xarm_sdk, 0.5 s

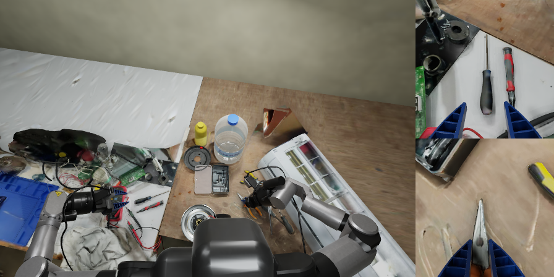R 324 -168 18, 15 43 -89, 56 -78 -28, 17. L 324 394 121, 25 -69 -67, -94 -34 0, 38. Camera 50 13 1150, 49 -1 -87, -3 -100 -1
right.set_servo_cartesian([324.0, -168.3, 17.6, -162.5, -21.0, 29.2])
right.set_gripper_position(143)
left.set_servo_cartesian([324.1, 393.5, 120.8, 180.0, -47.5, -70.1])
left.set_gripper_position(317)

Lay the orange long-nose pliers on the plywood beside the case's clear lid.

right.set_servo_cartesian([338.5, -141.4, 64.0, -162.3, -21.1, 27.6])
right.set_gripper_position(0)
left.set_servo_cartesian([313.2, 364.9, 144.4, 180.5, -47.8, -71.1])
left.set_gripper_position(322)
